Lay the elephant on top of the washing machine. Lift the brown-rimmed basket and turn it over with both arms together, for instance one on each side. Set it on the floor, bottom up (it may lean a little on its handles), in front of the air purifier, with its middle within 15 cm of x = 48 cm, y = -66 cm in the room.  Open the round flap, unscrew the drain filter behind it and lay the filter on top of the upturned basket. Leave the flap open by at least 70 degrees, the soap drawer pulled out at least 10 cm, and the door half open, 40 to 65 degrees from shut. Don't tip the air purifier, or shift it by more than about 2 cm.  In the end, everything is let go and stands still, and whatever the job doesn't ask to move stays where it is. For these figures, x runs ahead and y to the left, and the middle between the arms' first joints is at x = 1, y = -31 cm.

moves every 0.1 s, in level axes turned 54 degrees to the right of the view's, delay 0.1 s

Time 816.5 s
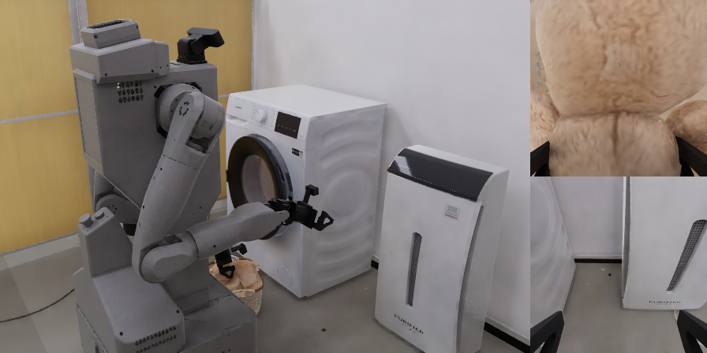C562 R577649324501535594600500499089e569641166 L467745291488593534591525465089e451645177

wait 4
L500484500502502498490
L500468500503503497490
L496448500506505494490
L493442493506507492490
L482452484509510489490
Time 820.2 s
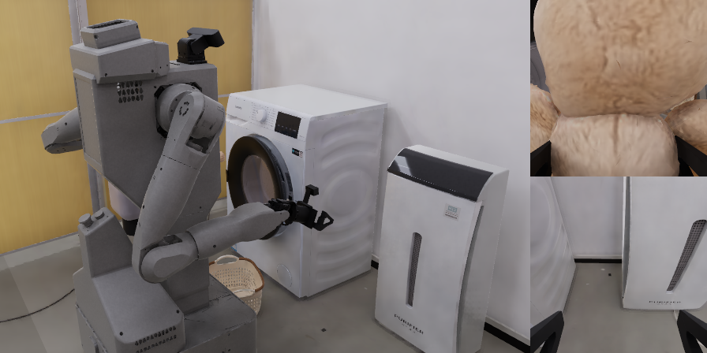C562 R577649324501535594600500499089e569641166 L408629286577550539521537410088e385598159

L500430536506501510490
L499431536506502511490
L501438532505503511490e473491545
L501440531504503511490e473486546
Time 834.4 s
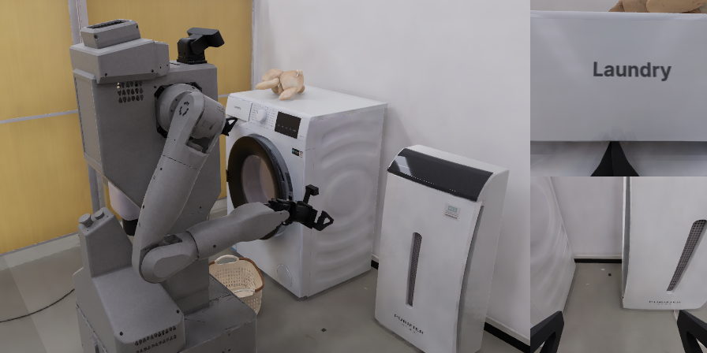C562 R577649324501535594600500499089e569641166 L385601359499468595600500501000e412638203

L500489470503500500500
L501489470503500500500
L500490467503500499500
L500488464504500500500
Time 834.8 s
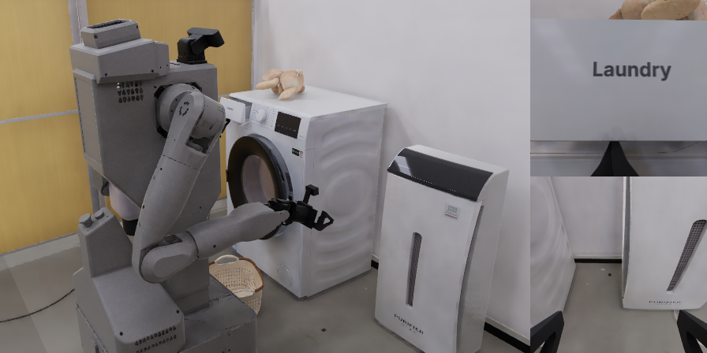C562 R577649324501535594600500499089e569641166 L385601348500469595600500500000e414638193

L500487462504500500500
L500490465
L500490469
L500490475503500500500
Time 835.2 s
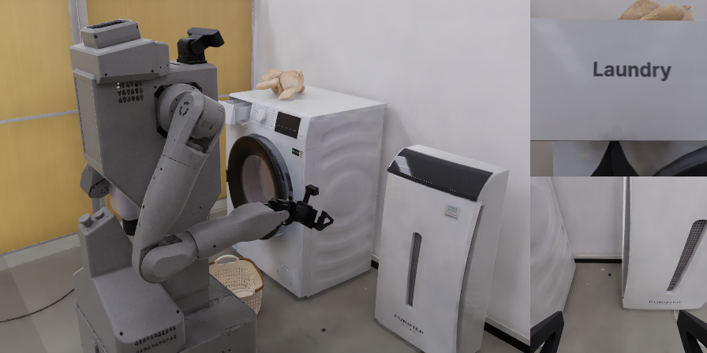C562 R577649324501535594600500499089e569641166 L385601334500469595600500500000e417636180

L500489479503500500500
L500489485503499500500
L500490491504499500500e506501495
L500491494504500500500
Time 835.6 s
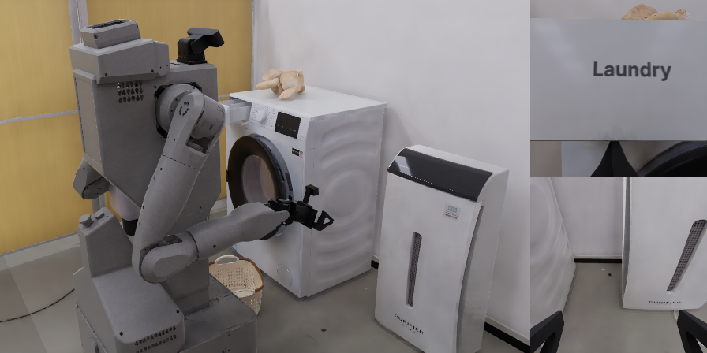C562 R577649324501535594600500499089e569641166 L385601328500469595600500500000e419635174

L500495495503500500500
L499499496
L499501496
L500503497
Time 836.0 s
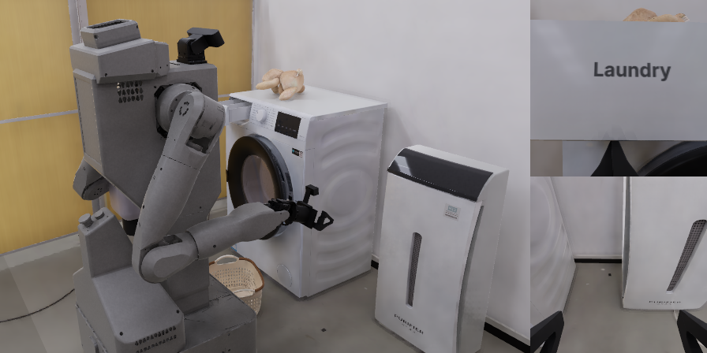C562 R577649324501535594600500499089e569641166 L385601327499467594600500501000e420635174

L500506498
L501507498
L501508499
L501505499
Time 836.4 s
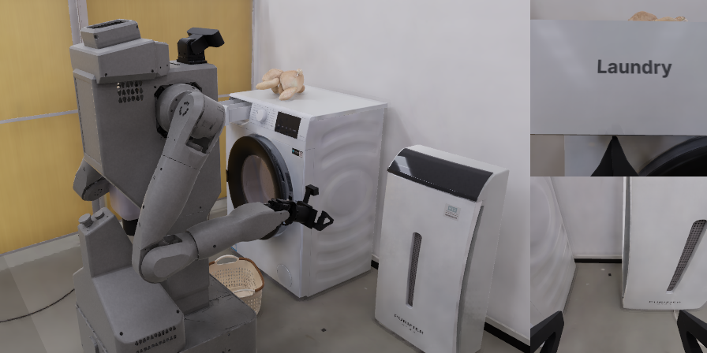C562 R577649324501535594600500499089e569641166 L384602326499465594600500501000e421635173

L501502499
hold
hold
R502513495498502505500 L501513489
R503525489496503510500 L502525479499500499500
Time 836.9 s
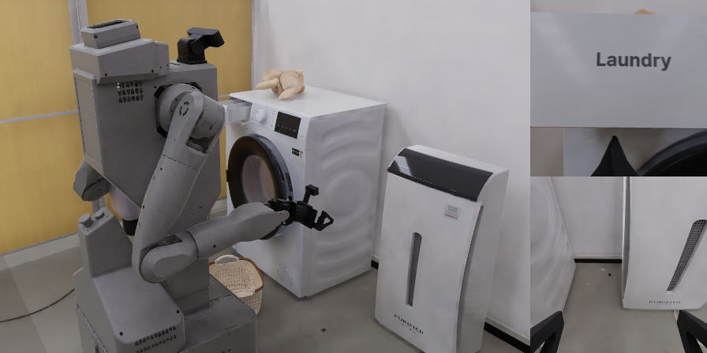C562 R577649324501535594600501499089e569640165 L385602326499464593600500501000e422635172

R505543481493505516500 L508543479491500492500
R505554476492506519500e490492484 L514550483485500486500
R507558475491507520493e496492485 L521543491483500483500
R507557475491506519493 L523534495484500483500
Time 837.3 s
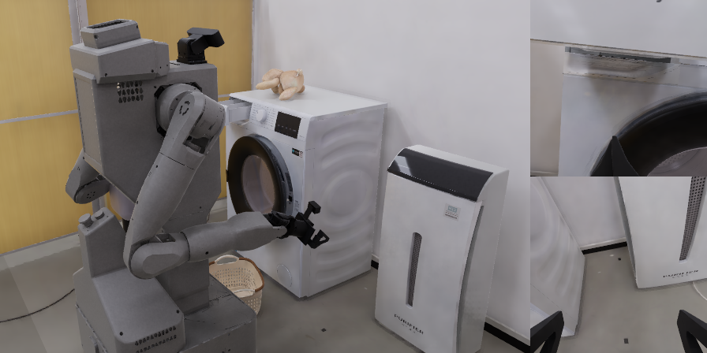C562 R579664318498543590596525491088e563638162 L388619319496478597599488502000e427634164

R509555475492506519494 L522531497485500484500
R506555476492507520500e498496493 L522529498485500484500
R503556475491506520500e506497494 L522531498484500483500
R507556475491505519500 L522531498484500483500
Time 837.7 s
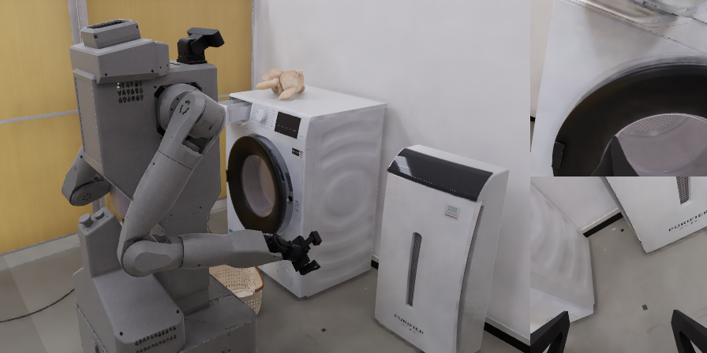C562 R581686309492551586584549479080e561637159 L397632319493501600594466507000e432633160

R511554475492506518494 L522531498484500483500
R508555476492507519494e507501502 L523530499484501483500
R503555477492506521494e512503503 L523530499485501484500
R504554477491505520500 L522529500485500484500e520511511
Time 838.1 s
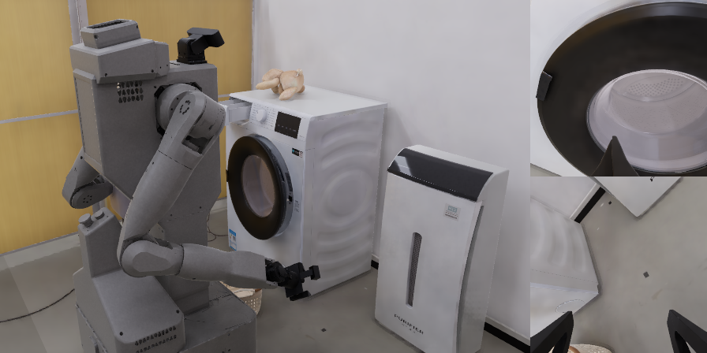C562 R584707299484557581565568466073e562637159 L406646317497527596583448518000e437635160

R511552479491506518500 L522530500485500483500e523512514
R507550481492506519500e512507513 L523530500485500483500
R501548483492505519495e515508515 L523532498485500483500
R501546483490504519495 L521536497485500483500
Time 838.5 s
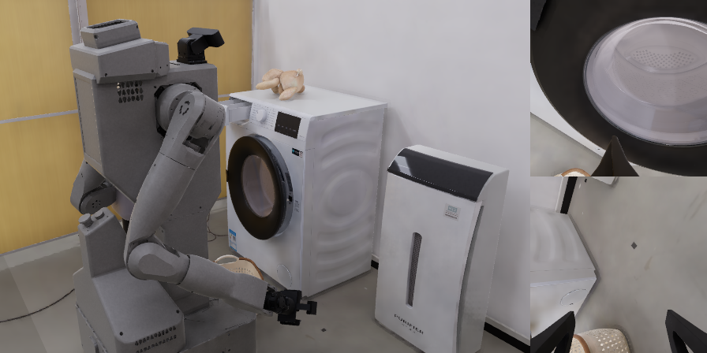C562 R586728290474560576541578452070e565639163 L414658316505548588570435531000e444639165

R501540489489504518495 L521539496485501482500e500504510
R494535494489504518500 L520541495485501482500e490502508
R484527499489503518500e513508520 L516545491486502483500
R480521503488502518500e516507519 L511549487486502484500
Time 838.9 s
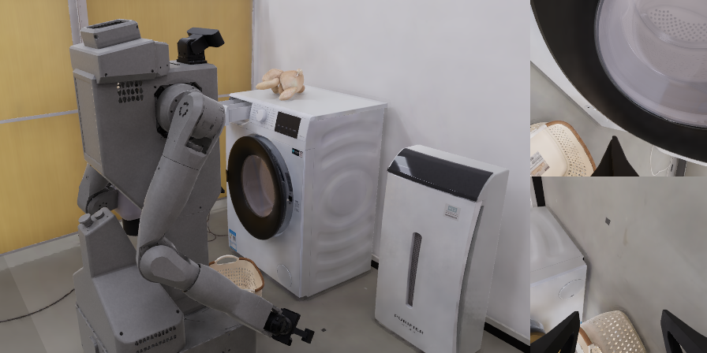C562 R585744284462563568516577438064e568643171 L424674315521562576552427545000e445641169

R477513505486498516500 L512559481487502483500e481497500
R479507511485499514500 L511561480489502483500e469493497
R465494522486498514500e492508525 L499564474493503486500
R448487527486497515500e491507525 L486568466495503490500
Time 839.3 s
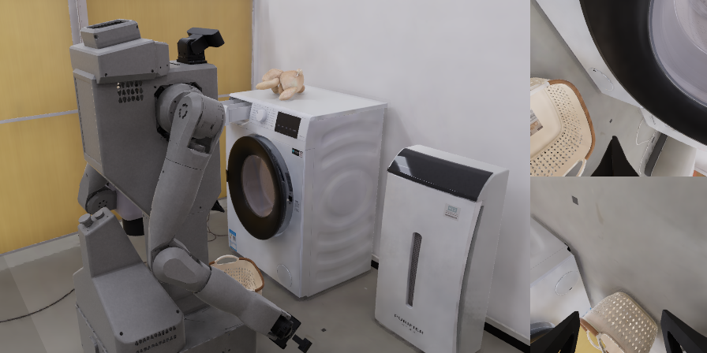C562 R577750284448567553501562422064e569646179 L430695309539564566535424554000e440640171

R446481527486494514500 L486566463498503492500e463487494
R455476531486495512500 L489564464500503493500e457485497
R449474536485494513500 L485566465501503494500e457488506
R443475538485494514500e503506538 L476570465500502496500
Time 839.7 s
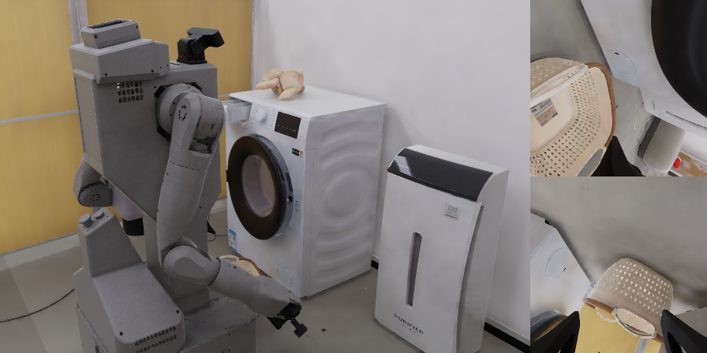C562 R557745291432566531498541409064e565648190 L428720296551557565526419552000e429637170

R447500536488496511500e515506545 L484569478
R462528525489495507500 L496566493500501498500
R490546514492498502500 L507555508e499515551
R492547510e512499552 L504549513e503515554
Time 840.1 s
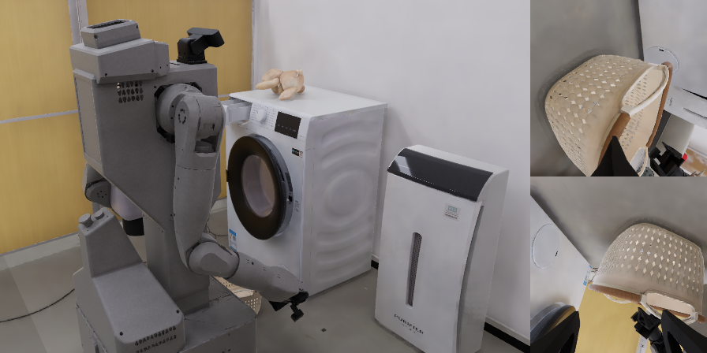C562 R537747303421558518498526403064e565650208 L425748285554556563524418553000e423638181

R492536506e511498540 L498535512
R499524504 L496524511
R505510507 L500511508
R504503504 L502504504
